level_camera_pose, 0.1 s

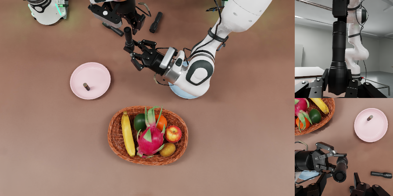R -81 668 492, 0 100 1, -87 -1 50, 57. L -85 778 492, -84 -32 43, 46 0 89, 38. Camera 1050, -2 94 33, 100 2 0
R480667373500600501413499550057 L479694373416468543546500589038

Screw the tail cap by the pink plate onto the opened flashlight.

R480656373500600501413499550058 L479694373416468543546500589000
